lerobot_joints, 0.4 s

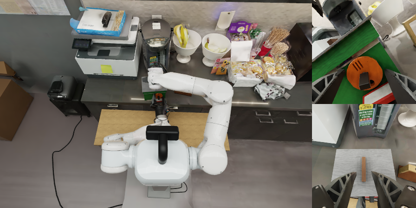R joints 19 -75 -10 -90 159 16 -72, 522 53 199, 58 7 -82, 11 -99 0, 25. L joints 64 -70 -15 -96 -20 30 75, 479 24 58, 99 11 0, 9 -81 -58, 68. Camera -162 16 1101, 49 2 -87, 3 -100 -1
{"right_j1.pos": 18.8, "right_j2.pos": -75.2, "right_j3.pos": -9.8, "right_j4.pos": -90.5, "right_j5.pos": 159.1, "right_j6.pos": 15.6, "right_j7.pos": -72.4, "right_grip.pos": 28, "left_j1.pos": 64.3, "left_j2.pos": -70.3, "left_j3.pos": -15.4, "left_j4.pos": -96.5, "left_j5.pos": -20.4, "left_j6.pos": 29.8, "left_j7.pos": 75.1, "left_grip.pos": 78}

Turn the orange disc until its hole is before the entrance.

{"right_j1.pos": 18.8, "right_j2.pos": -75.2, "right_j3.pos": -9.8, "right_j4.pos": -90.5, "right_j5.pos": 159.1, "right_j6.pos": 15.6, "right_j7.pos": -72.4, "right_grip.pos": 29, "left_j1.pos": 66.0, "left_j2.pos": -69.5, "left_j3.pos": -14.5, "left_j4.pos": -99.4, "left_j5.pos": -19.8, "left_j6.pos": 30.6, "left_j7.pos": 76.6, "left_grip.pos": 67}
